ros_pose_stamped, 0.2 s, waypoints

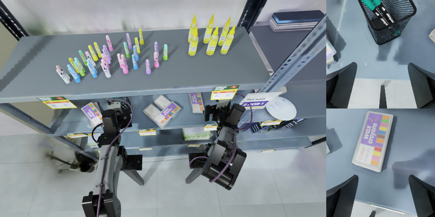R 268 -273 90, 89 24 -38, 25 -97 -1, 86. L 226 246 90, 85 5 -52, 5 -100 -1, 86. Camera -199 15 880, 52 -1 -85, -3 -100 -1
right_pose: {position: {x: 0.2677, y: -0.2730, z: 0.0900}, orientation: {x: -0.825, y: -0.104, z: -0.550, w: 0.073}}
right_gripper: {position: 0.0863}
left_pose: {position: {x: 0.2256, y: 0.2464, z: 0.0897}, orientation: {x: -0.871, y: -0.020, z: -0.490, w: 0.016}}
left_gripper: {position: 0.0857}

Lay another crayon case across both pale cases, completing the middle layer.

right_pose: {position: {x: 0.2674, y: -0.2726, z: 0.0895}, orientation: {x: -0.825, y: -0.104, z: -0.550, w: 0.073}}
right_gripper: {position: 0.0870}
left_pose: {position: {x: 0.2276, y: 0.2999, z: 0.1035}, orientation: {x: -0.850, y: -0.086, z: -0.511, w: 0.098}}
left_gripper: {position: 0.0870}
